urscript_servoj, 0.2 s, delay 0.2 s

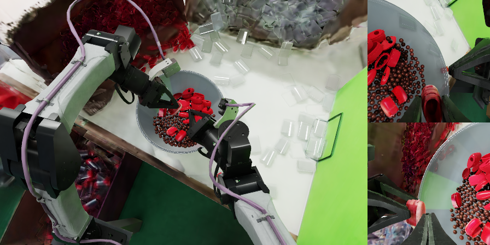R joints 32 94 50 21 -16 55, 379 59 181, 60 70 -38, 13 -56 -82, 0. L joints 4 118 100 -75 54 42, 392 119 180, 2 -81 -59, -60 -48 64, 18. Camera 153 1 752, 32 12 -94, 33 -94 -1
servoj([0.5510, 1.6437, 0.8775, 0.3604, -0.2876, 0.9677]) # right
rq_move(255) # right
servoj([0.0674, 2.0568, 1.7393, -1.3157, 0.9430, 0.7262]) # left
rq_move(203) # left

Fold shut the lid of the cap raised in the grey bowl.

servoj([0.5514, 1.6437, 0.8547, 0.3675, -0.2934, 0.9535]) # right
servoj([0.0682, 2.0529, 1.7540, -1.2328, 0.9431, 0.7274]) # left
rq_move(224) # left
